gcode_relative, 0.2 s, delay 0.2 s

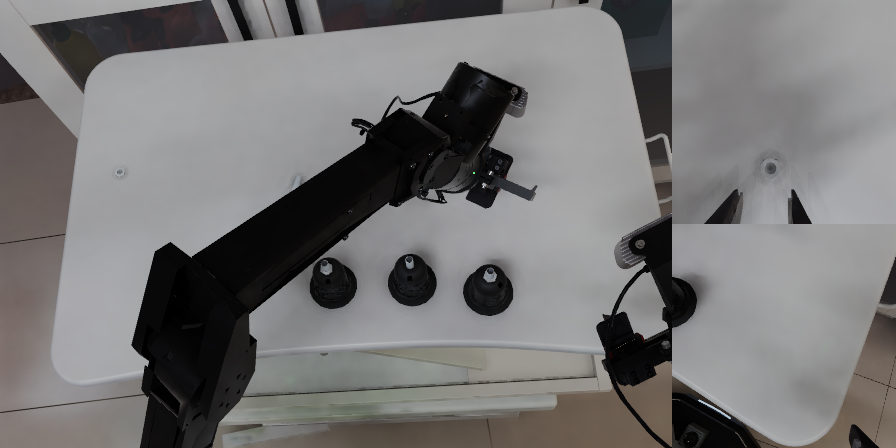R 240 -179 115, 52 25 -81, 44 -90 0, 84. L 426 -17 43, 41 -22 -88, -48 -88 0, 26. Camera 0 11 849, 40 14 -90, 5 -99 -13

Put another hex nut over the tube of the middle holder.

T1 G91 G1 X0.0 Y0.0 Z0.0 A0.0 B0.0 C0.0 S85.1
T2 G91 G1 X0.9 Y-0.8 Z-3.1 A0.0 B0.2 C0.9 S29.7
